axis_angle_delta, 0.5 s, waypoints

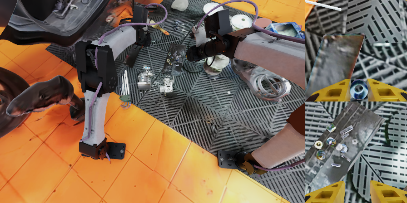R 483 -90 110, 52 25 -81, 43 -90 0, 28. L 619 173 53, 63 -3 -78, -10 -99 -4, 17. Camera 75 68 565, 30 5 -95, 7 -100 -3

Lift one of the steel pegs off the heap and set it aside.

right position: 1.8 3.5 -2.2; rotation: 0.28 -0.57 0.77 5.0; gripper: 2.9
left position: 2.2 2.8 1.8; rotation: -0.46 -0.76 -0.46 4.9; gripper: 0.0
